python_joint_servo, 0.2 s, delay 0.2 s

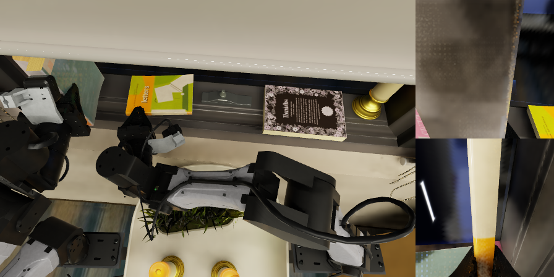R joints 75 128 82 29 65 104, 290 164 166, 98 14 -11, -11 -2 -99, 12. L joints -20 31 26 -3 -24 -4, 278 279 268, 99 5 -13, 6 -100 1, 27. Camera -22 -2 708, 42 1 -91, 2 -100 0
right.servo_j([1.304, 2.226, 1.440, 0.513, 1.139, 1.820])
right.gripper.move(0.012)
left.servo_j([-0.350, 0.544, 0.460, -0.049, -0.412, -0.062])
left.gripper.move(0.027)

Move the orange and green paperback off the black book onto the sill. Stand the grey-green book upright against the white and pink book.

right.servo_j([1.270, 2.278, 1.346, 0.665, 1.056, 1.809])
right.gripper.move(0.000)
left.servo_j([-0.224, 0.824, 0.347, 0.348, -0.268, -0.026])
left.gripper.move(0.011)
